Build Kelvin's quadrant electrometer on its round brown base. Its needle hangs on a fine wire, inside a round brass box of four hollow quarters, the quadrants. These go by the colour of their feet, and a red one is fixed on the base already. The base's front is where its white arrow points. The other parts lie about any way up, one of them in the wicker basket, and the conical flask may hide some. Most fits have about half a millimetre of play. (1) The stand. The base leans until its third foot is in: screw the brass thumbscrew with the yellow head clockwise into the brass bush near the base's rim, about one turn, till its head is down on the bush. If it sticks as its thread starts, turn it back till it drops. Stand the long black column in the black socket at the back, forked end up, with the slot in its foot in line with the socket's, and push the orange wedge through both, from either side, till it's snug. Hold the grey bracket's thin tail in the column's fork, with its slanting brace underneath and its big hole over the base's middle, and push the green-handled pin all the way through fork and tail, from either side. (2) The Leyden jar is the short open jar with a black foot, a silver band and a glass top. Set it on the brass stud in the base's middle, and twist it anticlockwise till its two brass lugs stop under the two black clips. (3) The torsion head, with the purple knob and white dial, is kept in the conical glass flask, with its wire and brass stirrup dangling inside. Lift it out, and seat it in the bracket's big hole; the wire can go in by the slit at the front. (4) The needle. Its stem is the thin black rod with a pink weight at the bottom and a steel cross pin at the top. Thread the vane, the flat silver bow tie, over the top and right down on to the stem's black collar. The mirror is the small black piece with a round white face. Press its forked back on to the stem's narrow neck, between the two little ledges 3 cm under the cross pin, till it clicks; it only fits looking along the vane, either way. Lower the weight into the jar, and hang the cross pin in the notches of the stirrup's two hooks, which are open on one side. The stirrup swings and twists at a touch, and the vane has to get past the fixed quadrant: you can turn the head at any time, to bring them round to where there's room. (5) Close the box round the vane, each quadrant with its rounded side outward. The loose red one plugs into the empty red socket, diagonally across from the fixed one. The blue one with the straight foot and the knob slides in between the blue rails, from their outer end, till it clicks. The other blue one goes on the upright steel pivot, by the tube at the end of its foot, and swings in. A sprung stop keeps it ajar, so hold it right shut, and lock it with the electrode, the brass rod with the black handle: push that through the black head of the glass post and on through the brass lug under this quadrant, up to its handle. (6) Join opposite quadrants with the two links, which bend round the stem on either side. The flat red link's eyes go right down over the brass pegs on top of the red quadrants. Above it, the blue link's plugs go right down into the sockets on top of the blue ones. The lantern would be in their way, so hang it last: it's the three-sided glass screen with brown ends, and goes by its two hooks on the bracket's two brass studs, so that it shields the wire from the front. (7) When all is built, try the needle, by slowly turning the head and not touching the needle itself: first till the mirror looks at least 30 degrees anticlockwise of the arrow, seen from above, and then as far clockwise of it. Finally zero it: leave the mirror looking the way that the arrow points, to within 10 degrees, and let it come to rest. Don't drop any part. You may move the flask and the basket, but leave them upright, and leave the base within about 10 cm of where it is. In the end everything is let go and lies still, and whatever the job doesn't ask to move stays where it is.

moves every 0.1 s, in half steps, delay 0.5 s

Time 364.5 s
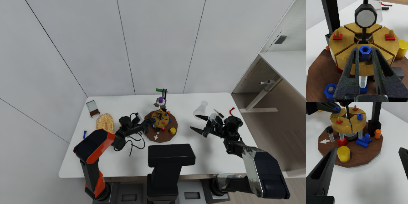C552 R553665342416518552553501585078 L498677351586513549549500413016

R575530528488518493487
R575534528488518491487
R577534528488518491493
R577536526488518493488
